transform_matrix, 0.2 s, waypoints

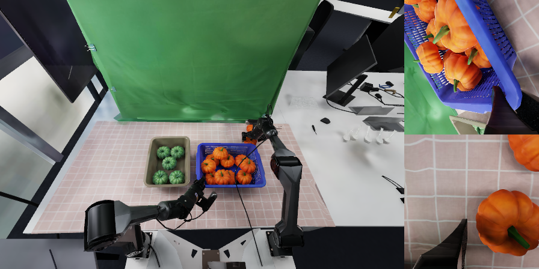R 533 -278 47, 24 3 -97, 2 -100 -3, 97. L 225 43 92, 66 -28 -70, -52 50 -69, 18. Camera -68 57 852, 62 -3 -78, -1 -100 3
right matrix: 0.971 0.019 0.237 0.533 0.012 -0.999 0.033 -0.278 0.237 -0.029 -0.971 0.047; gripper: 0.097
left matrix: -0.544 -0.518 0.660 0.225 -0.819 0.500 -0.282 0.043 -0.184 -0.694 -0.696 0.092; gripper: 0.018

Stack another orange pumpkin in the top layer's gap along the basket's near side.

right matrix: 0.976 0.008 0.219 0.533 0.003 -1.000 0.023 -0.284 0.220 -0.022 -0.975 0.025; gripper: 0.098
left matrix: -0.545 -0.519 0.659 0.225 -0.818 0.501 -0.282 0.043 -0.184 -0.692 -0.698 0.092; gripper: 0.013
